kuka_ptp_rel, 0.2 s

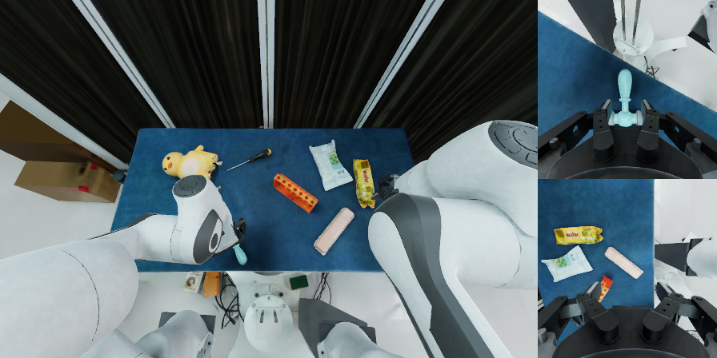R joints 0 -41 1 -153 1 113 46, 333 -246 314, 1 0 -100, -100 1 -1, 85. L joints -29 -9 11 -165 -17 145 99, 280 131 87, -22 -14 -97, -55 84 0, 46. Camera 193 5 829, 39 2 -92, 6 -100 0

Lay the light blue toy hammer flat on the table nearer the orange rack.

L: PTP_REL {A1 -0.85, A2 1.86, A3 0.04, A4 0.04, A5 -1.95, A6 1.75, A7 0.84}
